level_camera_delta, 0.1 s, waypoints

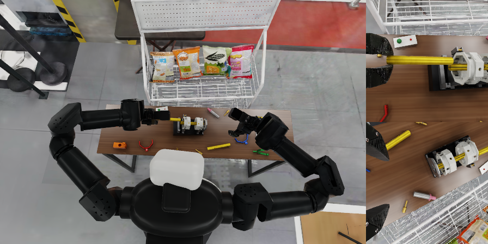R 259 1139 409, -30 89 34, 45 -18 87, 80. L -156 1176 457, 17 94 29, -6 31 -95, 17. Camera 1327, -1 94 35, 100 1 0

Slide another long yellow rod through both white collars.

R500500500501499499501 L505500500499499499483
